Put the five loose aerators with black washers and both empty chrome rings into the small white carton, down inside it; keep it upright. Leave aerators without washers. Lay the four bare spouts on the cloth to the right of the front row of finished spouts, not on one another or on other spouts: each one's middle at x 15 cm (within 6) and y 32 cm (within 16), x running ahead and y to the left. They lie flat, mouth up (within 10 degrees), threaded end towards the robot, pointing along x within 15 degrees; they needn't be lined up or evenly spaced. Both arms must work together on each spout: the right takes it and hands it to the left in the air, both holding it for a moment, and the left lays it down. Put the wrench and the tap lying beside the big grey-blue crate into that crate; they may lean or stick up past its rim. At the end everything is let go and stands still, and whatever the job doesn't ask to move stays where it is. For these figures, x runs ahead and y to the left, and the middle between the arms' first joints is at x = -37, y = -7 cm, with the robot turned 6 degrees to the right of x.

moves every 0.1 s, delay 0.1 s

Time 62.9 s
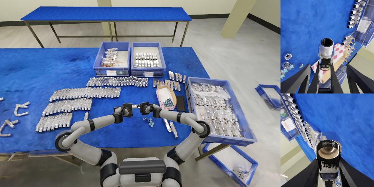C551 R500719394450560562501572431028e584654315 L485708383528564571496427568054e412648298

R499497504 L505500499
R500497503 L503501500
R500497502 L502500500
R500497502 L502500500
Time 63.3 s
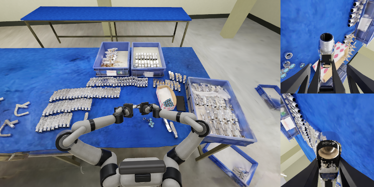C551 R500719395450560563501573431028e584653316 L486708383528565571497427568054e412648298

R500497502 L502500500
R500498502
R500498501
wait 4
L503507507
L506512513
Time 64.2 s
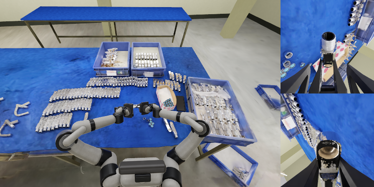C551 R500719395450560563502573432028e584653316 L487709383529564571498426568054e413648299

L507514514
L503510507
L502508506
L501507508
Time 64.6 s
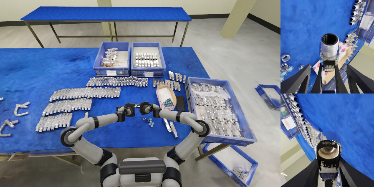C551 R500719395450560563502573432028e584653316 L489712387530564571499426568054e416648303

L501508508
L501508506
L501506507
L501506507e501507506
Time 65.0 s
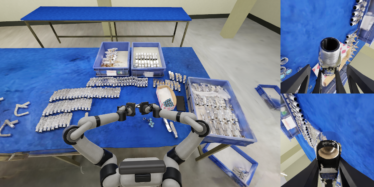C551 R500719395450560563501573432028e584653316 L490715390530564571499426568054e418649306

L501507506e501508506
L501506503
L499502502
L498499502
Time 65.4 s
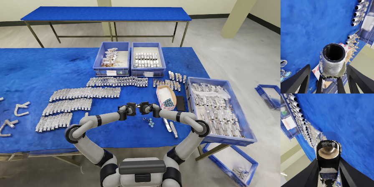C551 R500719395450560563501573432028e584653316 L491717391530565570498427568054e418651307

L498499502
L499500502
L499500501
L499500500
hold
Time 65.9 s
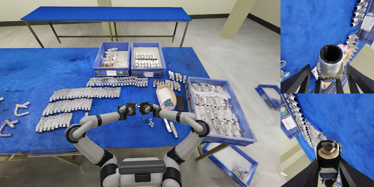C551 R500719395450560563501573432028e584653316 L491717392529564571498426568054e418651307

hold
L499500500500500500460
L500500500500500500460
L500500500500500500460
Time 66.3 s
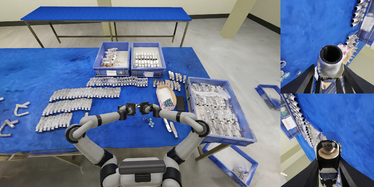C551 R500719395450560563502573432028e584653316 L490717392529564571498426568029e418651307

L500501500500500500472
L500500500500500500472
L500500500500500500472
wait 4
R500500501500500500516
R500500500500500500516
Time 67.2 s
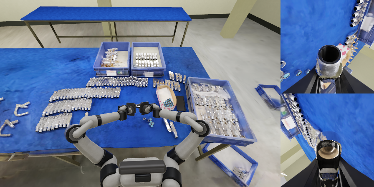C551 R500719395450560563502573432028e584653316 L490717392529564571498426568029e418651307

R500500501500500500515
R500503498
R500503498
R500503498
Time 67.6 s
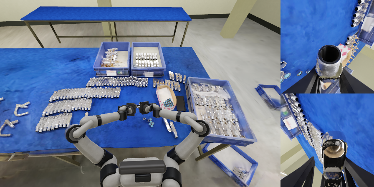C551 R500718395450559564501574432042e585653315 L490717392529565570498427568029e417652306

R500503498
R509496492 L485498498
R519489485 L470497496500499499490
R517489489 L474495499
R519491493498505501500 L478495502498494495490
R525497490493508500500 L474497502497490494490
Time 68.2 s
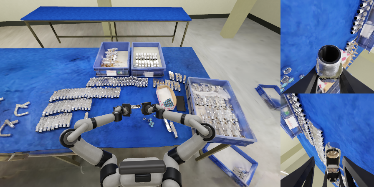C551 R506715391451559564500573432042e590653310 L481717390528565571495428569029e412654302

R523498491493508501500 L473499502496490494490
R520498496493510501500 L471503503495488494490
R521504495490512502500 L469505503494485492490
R523507494488514502500 L463506504494482491490
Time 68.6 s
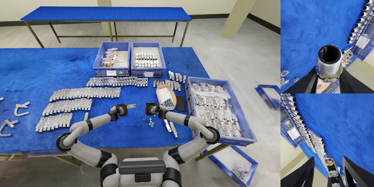C551 R515715389459566563489565425042e593653307 L470719390522568570477434572029e407658298

R523507494488514502500 L460504506494481490490
R522506495488514502500 L461505505494482490490
R523506496488514502500 L461505505494482491490
R524505495489514502500 L462505504495482491490
